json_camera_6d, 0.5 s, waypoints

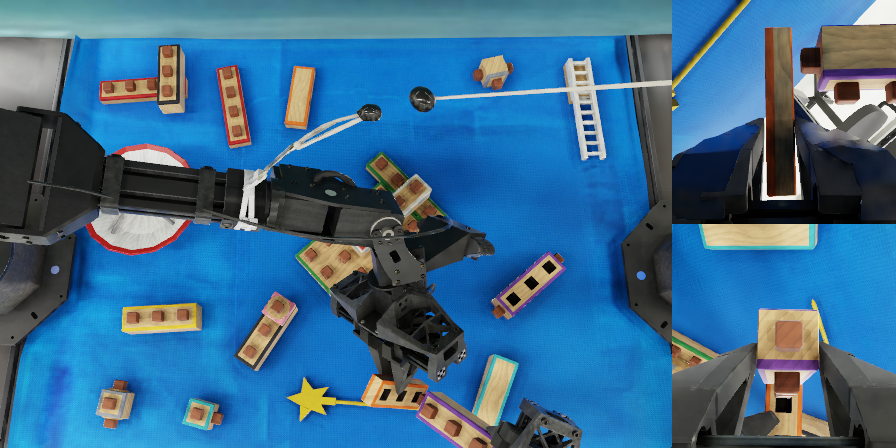R 156 230 599, -3 -6 100, -39 92 4, 31. L 68 165 652, 15 83 54, 65 33 -68, 15. Camera 791, -2 -30 -95
{"right": {"position": [0.156, 0.230, 0.599], "rotation": [0.919, 0.391, 0.052, -0.393, 0.919, 0.039], "gripper": 0.031}, "left": {"position": [0.068, 0.165, 0.652], "rotation": [0.742, -0.456, 0.491, 0.654, 0.329, -0.682], "gripper": 0.015}}

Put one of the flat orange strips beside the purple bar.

{"right": {"position": [0.156, 0.230, 0.599], "rotation": [0.919, 0.389, 0.056, -0.392, 0.919, 0.039], "gripper": 0.000}, "left": {"position": [0.071, 0.165, 0.650], "rotation": [0.742, -0.457, 0.491, 0.653, 0.329, -0.682], "gripper": 0.000}}
